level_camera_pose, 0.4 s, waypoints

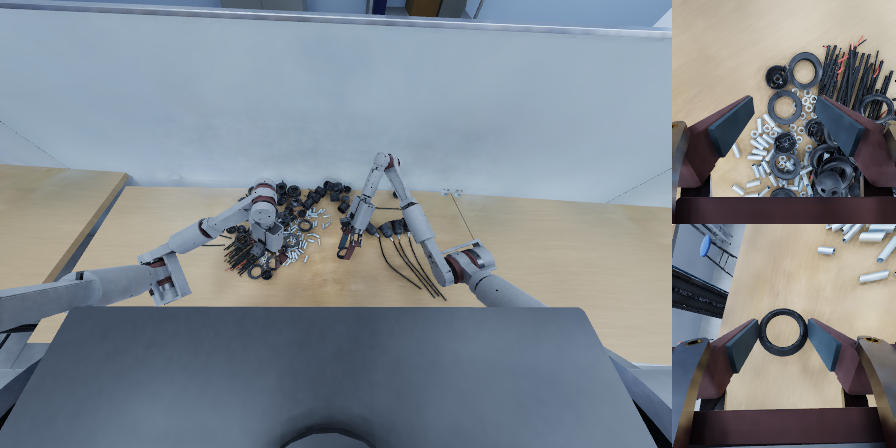R 35 679 279, -32 73 -60, -28 53 80, 54. L -215 678 249, -20 97 -17, -84 -7 54, 67. Base. Head 0 60. Camera 744, 1 87 50, 100 -1 0
R509670320468573440472553580054 L446669312480597483416493554067 B500500500 E500500

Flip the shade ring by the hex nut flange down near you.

R513674313488579440412520543013 L446671312481597483416493554068
